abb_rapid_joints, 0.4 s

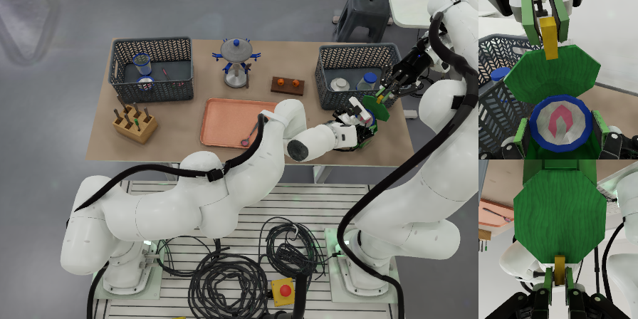R joints -21 18 0 -98 28 61 32, 423 -434 210, -55 66 -51, -77 -64 1, 12. L joints -91 66 47 -79 7 205 -48, 409 -416 103, 53 -79 -31, -83 -56 0, 74. Camera -226 25 1047, 45 0 -89, 1 -100 1
T_ROB_R: MoveAbsJ [-20.9,17.6,0.1,-97.5,28.0,60.9,32.2], vmax, fine, tool0;
T_ROB_R: g_MoveTo 12.4;
T_ROB_L: MoveAbsJ [-91.1,66.0,47.0,-79.4,7.2,204.6,-48.2], vmax, fine, tool0;
T_ROB_L: g_MoveTo 74.2;

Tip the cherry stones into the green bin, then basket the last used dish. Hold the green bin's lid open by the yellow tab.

T_ROB_R: MoveAbsJ [-20.9,17.8,0.1,-97.7,27.8,61.6,31.9], vmax, fine, tool0;
T_ROB_R: g_MoveTo 0.4;
T_ROB_L: MoveAbsJ [-90.9,65.2,46.2,-79.5,8.0,204.1,-48.1], vmax, fine, tool0;
T_ROB_L: g_MoveTo 33.6;
